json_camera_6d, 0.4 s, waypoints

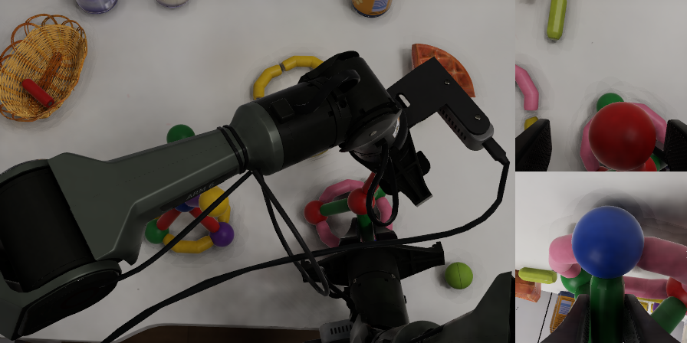R 138 73 777, 6 -50 87, -97 17 16, 17. L 150 -27 702, 33 13 93, 51 81 -29, 63. Camera 805, -1 -36 -93
{"right": {"position": [0.138, 0.073, 0.777], "rotation": [0.226, 0.852, 0.473, -0.972, 0.166, 0.164], "gripper": 0.017}, "left": {"position": [0.150, -0.027, 0.702], "rotation": [0.794, -0.574, -0.200, 0.511, 0.808, -0.293], "gripper": 0.063}}

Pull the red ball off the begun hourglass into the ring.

{"right": {"position": [0.138, 0.073, 0.777], "rotation": [0.228, 0.855, 0.467, -0.972, 0.168, 0.167], "gripper": 0.005}, "left": {"position": [0.156, -0.027, 0.697], "rotation": [0.787, -0.578, -0.218, 0.507, 0.805, -0.307], "gripper": 0.064}}
